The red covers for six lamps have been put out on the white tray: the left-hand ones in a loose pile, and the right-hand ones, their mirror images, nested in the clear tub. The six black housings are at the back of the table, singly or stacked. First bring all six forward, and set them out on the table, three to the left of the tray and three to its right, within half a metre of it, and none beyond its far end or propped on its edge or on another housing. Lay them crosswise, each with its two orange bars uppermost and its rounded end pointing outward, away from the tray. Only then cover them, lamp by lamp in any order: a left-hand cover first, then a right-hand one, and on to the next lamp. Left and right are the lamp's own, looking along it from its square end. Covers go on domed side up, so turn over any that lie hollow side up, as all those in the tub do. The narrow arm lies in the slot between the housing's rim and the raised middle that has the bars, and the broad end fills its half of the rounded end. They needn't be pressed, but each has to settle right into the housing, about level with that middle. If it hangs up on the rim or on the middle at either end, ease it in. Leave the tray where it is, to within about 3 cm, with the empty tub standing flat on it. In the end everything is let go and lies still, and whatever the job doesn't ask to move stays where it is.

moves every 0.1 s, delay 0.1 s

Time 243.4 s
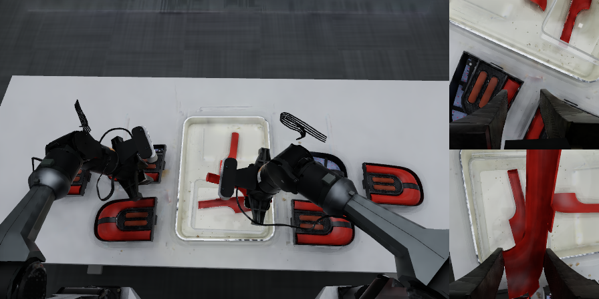C564 R508680307474596513514490599043 L448684322536592514539499408035

R495476481501501525490 L520484491497478485500
R494476483502500525490 L520484491497479484500
R494476483503500525490 L519484491496480484500
R493475485504499525490 L519484490495480483500
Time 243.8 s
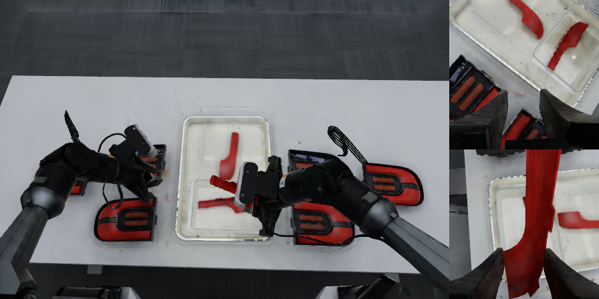C564 R506672300449585512516496599043 L454678318546586521558489419035

R493475485505499525490 L519483490495480483500
R493474487506498524490 L519483490494481482500
R493474488507497524490 L519483490493482482500
R493474489507496523490 L518483490492483481500
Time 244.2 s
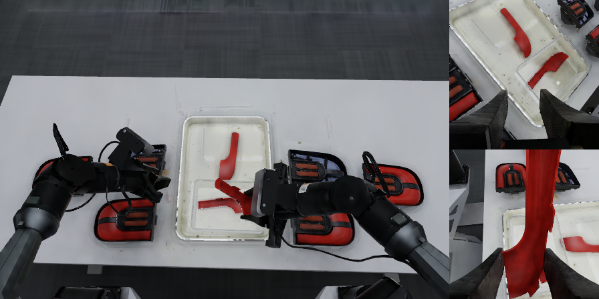C564 R503663296428568514515496599043 L460671314557578528570473434035

R494474489508495523490 L518482489491484481500
R495473488509493522490 L513489493479473479500
R495473489510492521490 L508496496467462478500
R497481491507494514490 L503501499458454477500
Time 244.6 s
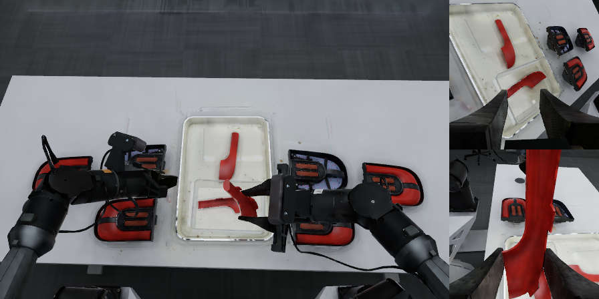C564 R501655293413547514511491599043 L466666311565569532575449458035

R498490494503497508490 L502502499455452476500
R500496496500499503490 L501502500454451476500
R501499496 L500503500454451476500
R501500496 L506496496465463478500
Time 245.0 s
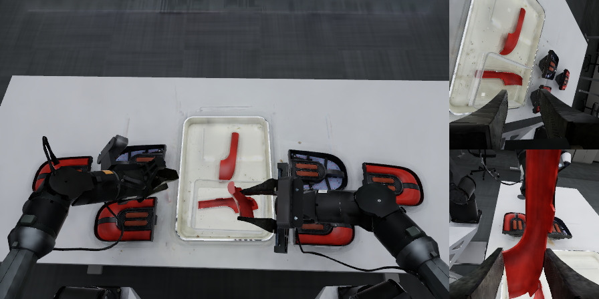C564 R501651292408538513508487599043 L467665310566568533561427529035

R500500496 L511488492477475479500
R500500497 L516483489485483480500
R500500498 L517482487487487480500
L517482486486489480500
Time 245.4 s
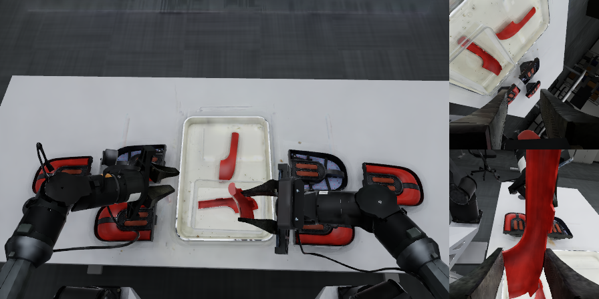C564 R501651292408538513508487599043 L471660308570561537530428563035

L517482486486490480500
L517481484485492480500
L517481484484493480500
L516481483483494480500
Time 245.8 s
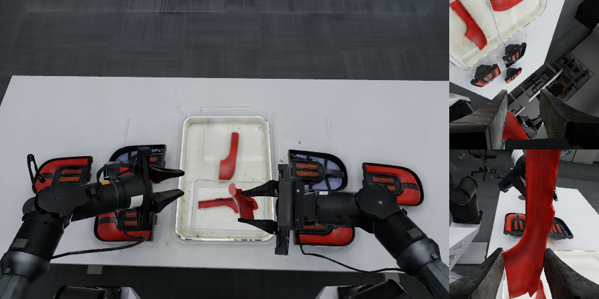C564 R501651291408538512508487599043 L476653304578550538506434575035

L516481483482495480500
L515480483481497480500
L515479483480498481500
L514479482480499482500
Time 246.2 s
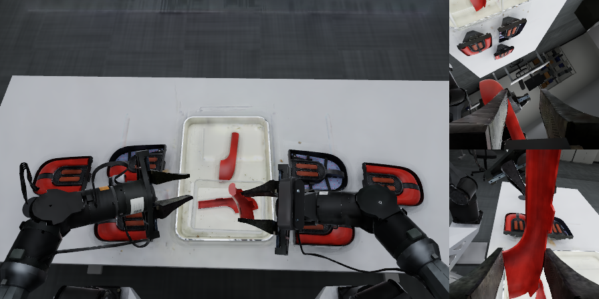C564 R501651291408538512508487599043 L481645299586539534489449585035

L514479483480499482500
L513478483479501483500
L513479484480502484500
L509485488485502488500
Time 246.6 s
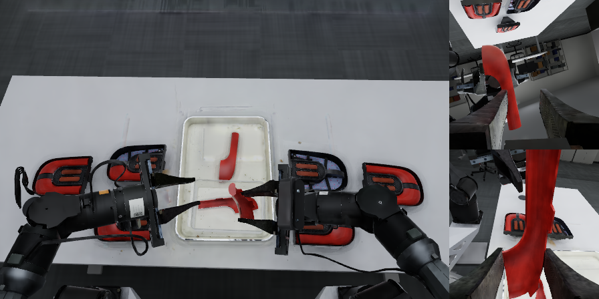C564 R501651291408538512508487599043 L485638294592529528480472594035

L512490493491504491500
L514495496495506493500
L515498498497506494500
L513499501497505496500
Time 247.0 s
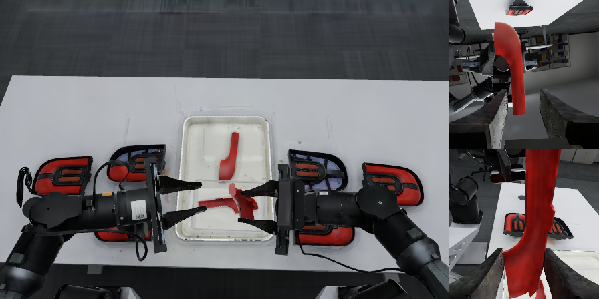C564 R501651291408538512508487599043 L488634291595522522482483597035

L512500502498505496500
L511501504498504497500
L511501504498504497500
L511501503498504496500
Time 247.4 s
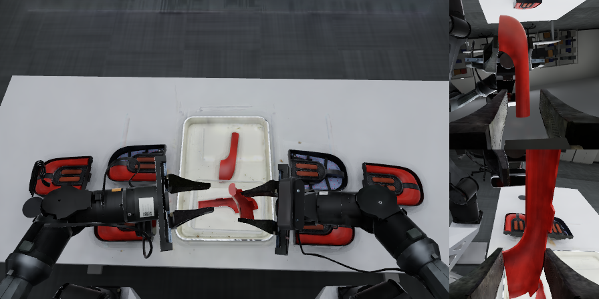C564 R501651291408538512508487599043 L492634290597519516487486598035

L508501503499503497500
L505500502
L503501502
L502500501
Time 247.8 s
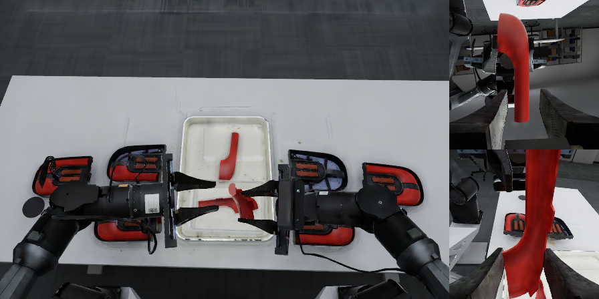C564 R501651291408538512508487599043 L494634291598517513489487599035

L502500501
L502501502
L502501501
hold
hold
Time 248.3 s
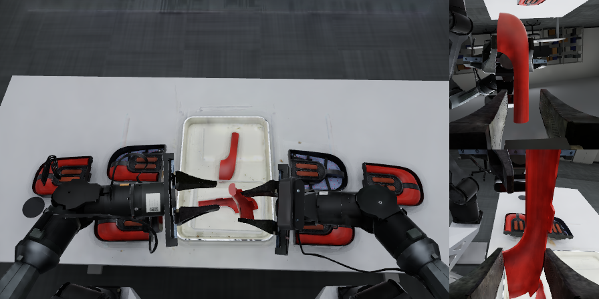C564 R501651291408538512508487599043 L494634291598517512490488599035

hold
hold
L507502501
L513504502500500499500
L516505504
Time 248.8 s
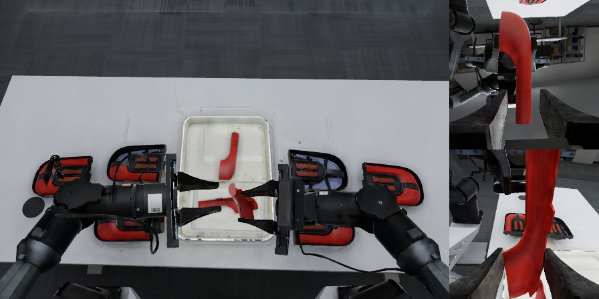C564 R501651291408538512508487599043 L495635291598516511491488599035

L511504506
L508504506500497500500
L507504506
L508505505501498500500
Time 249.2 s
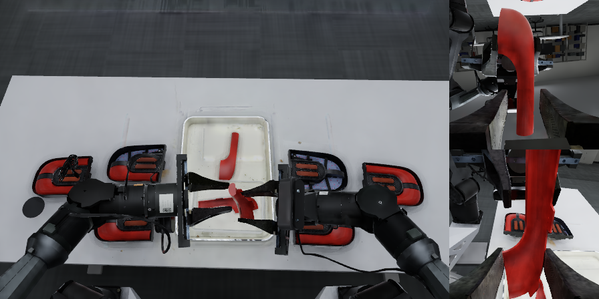C564 R501651291408538512508487599043 L500635291598515510491488599035

L508505505
L508504505
L507505505500498500500
L505503504
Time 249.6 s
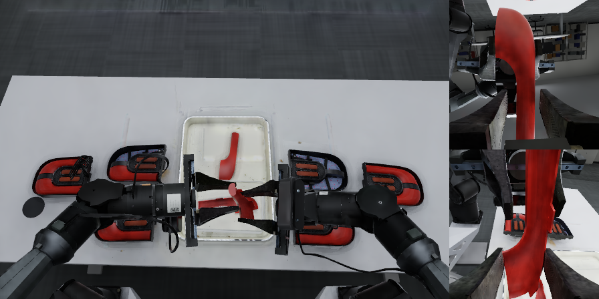C564 R501651291408538512508487599043 L503636291598514510491488599035

L502502504
L500502504
L500503504
L499503503
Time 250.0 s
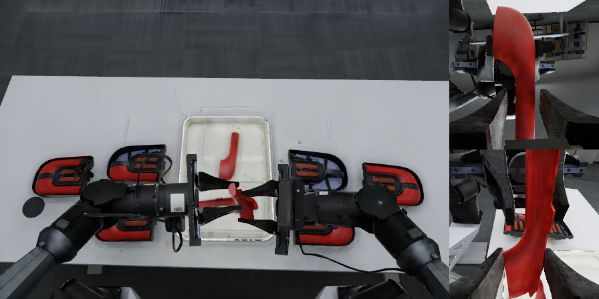C564 R501651291408538512508487599043 L504636292599513510491488599035

L499502503
L499502502
L499501501
hold
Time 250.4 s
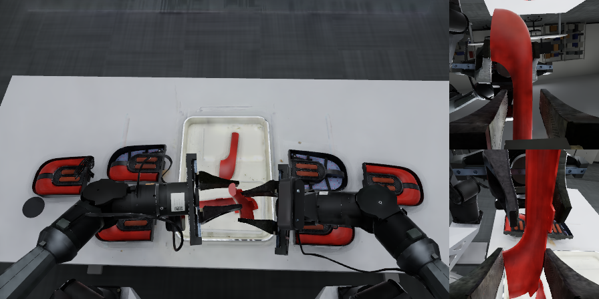C564 R501651291408538512508487599043 L504637292598514512490488599035

hold
L500500500500500500464
L500500500500500500464
L500500500500500500479
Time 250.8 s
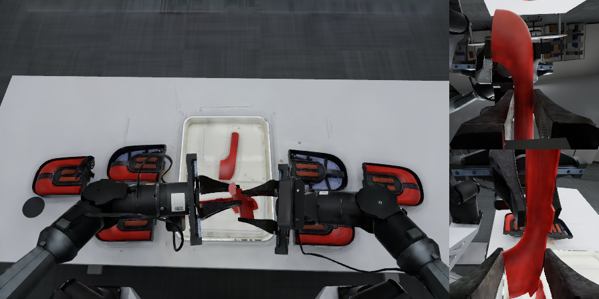C564 R501651292408538513509487599043 L504637292598514512490488599020

L499500501500499500480
L499500501500499500480
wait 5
R500500500500500500522
R500500500500500500522
R500500500500500500514
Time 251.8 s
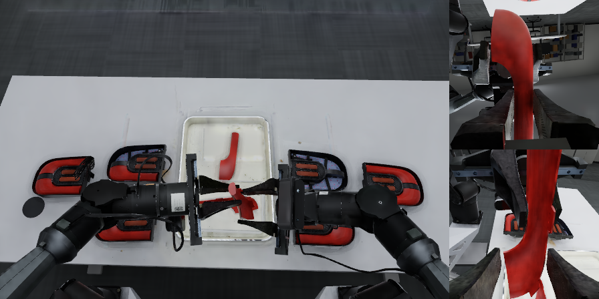C564 R501650291408538512508488599057 L504637293598515513489488599020

L501498498
L501498497
L501498498
L500498498
L500499498
R513498500498501499500 L486500501500499501490
R525496500496502498500 L471501503500498502490
R523496500496502497500 L473502502500498503490
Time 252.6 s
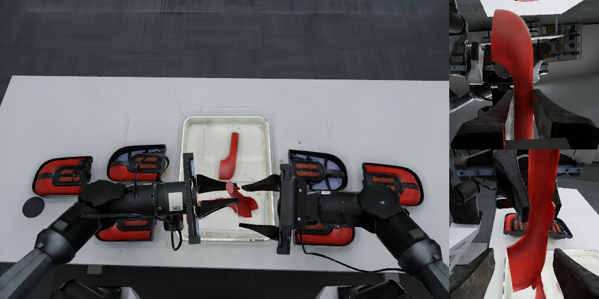C564 R503650292408538513509488599064 L501637294598514515487487598020

R513504504491504495500 L480513508500495508490
R505509512487506494500 L485523518499490512490
R503508513489506495500 L489521518499491510490
R502511516487508494500 L486524524499488513490
